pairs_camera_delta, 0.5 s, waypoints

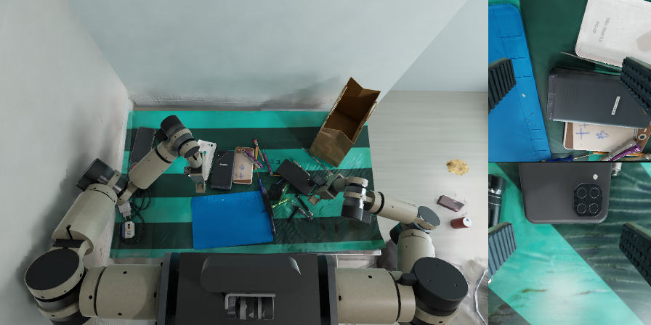R 277 106 1222, -17 16 97, 64 -73 23, 75. L -154 57 1176, -1 30 95, -2 -95 30, 76. Camera 1226, 1 -30 -95

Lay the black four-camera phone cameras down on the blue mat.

R: position x=+2 y=+9 z=+19 rotation rx=-0.1 ry=-0.2 rz=-0.4 grip=+1 | L: position x=+0 y=+0 z=+0 rotation rx=+0.1 ry=+0.0 rz=+0.0
